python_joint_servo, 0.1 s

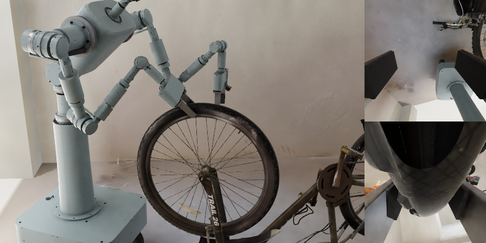R joints -51 116 -156 118 -44 -94 39, 443 -2 974, 66 26 -70, -13 96 24, 48. L joints -156 -89 102 -113 -7 133 -16, 450 405 887, -1 0 -100, 1 -100 0, 88. Camera 1006 -1674 1570, -32 88 -34, 94 35 0
right.servo_j([-0.891, 2.016, -2.720, 2.057, -0.763, -1.640, 0.675])
right.gripper.move(0.048)
left.servo_j([-2.721, -1.561, 1.782, -1.967, -0.118, 2.314, -0.284])
left.gripper.move(0.088)

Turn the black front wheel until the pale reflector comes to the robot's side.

right.servo_j([-0.801, 1.995, -2.705, 2.032, -0.688, -1.697, 0.732])
right.gripper.move(0.046)
left.gripper.move(0.087)
